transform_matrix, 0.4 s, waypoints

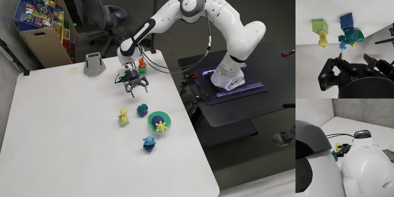R 566 -16 174, -14 93 -35, -99 -11 10, 87. Camera 679 550 1040, -15 -52 -84, -96 27 0
matrix: -0.052 -0.989 -0.141 0.566 -0.356 -0.113 0.928 -0.016 -0.933 0.099 -0.346 0.174; gripper: 0.087

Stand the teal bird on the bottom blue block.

matrix: -0.049 -0.988 -0.148 0.566 -0.361 -0.120 0.925 -0.015 -0.931 0.099 -0.351 0.175
